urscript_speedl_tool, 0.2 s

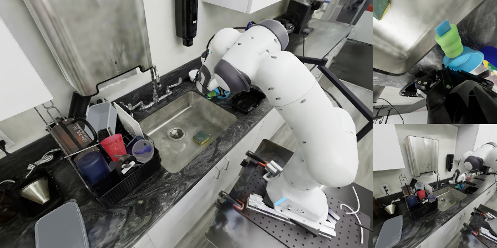R 234 741 946, 38 90 21, -7 -20 98, 6. Camera 782, 0 73 68, 100 0 0

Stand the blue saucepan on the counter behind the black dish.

speedl(in_tool([0.005, 0.000, 0.012, 0.00, 0.00, 0.00]), a=5)
rq_move(255)
